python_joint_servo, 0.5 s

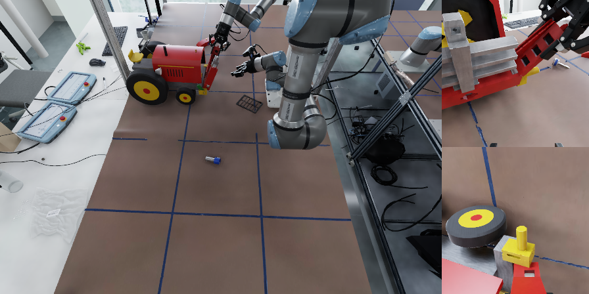R joints 33 -73 108 -46 100 165, 457 -135 188, 36 51 -78, -93 8 -37, 41. L joints -2 -121 -99 -132 -46 -44, 331 -23 146, 71 -41 -58, -50 -86 0, 61. Camera 375 1114 1009, 2 -56 -83, -100 -3 0
right.servo_j([0.569, -1.276, 1.881, -0.805, 1.749, 2.872])
right.gripper.move(0.041)
left.servo_j([-0.033, -2.119, -1.723, -2.312, -0.795, -0.768])
left.gripper.move(0.061)

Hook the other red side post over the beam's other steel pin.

right.servo_j([0.548, -1.238, 1.939, -1.001, 1.698, 2.860])
right.gripper.move(0.000)
